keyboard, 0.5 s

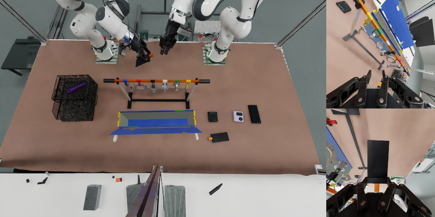R -93 729 606, 56 83 -1, 1 0 100, 67. L 8 669 586, -35 78 -51, -62 -60 -51, 39. Camera 1050, 0 95 31, 100 0 0

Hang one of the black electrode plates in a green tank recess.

R> a1 r1 x40 L> a16 r1 w7 i15 q9 j10
